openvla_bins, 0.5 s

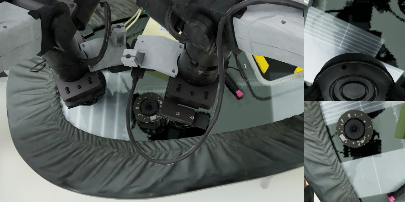R 52 -9 637, -13 41 90, 24 -87 43, 97. L -120 -29 731, 10 31 94, 38 86 -33, 63. Camera 700, -7 -37 -93

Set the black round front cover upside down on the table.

129 129 131 134 143 117 255 129 132 138 127 128 129 154
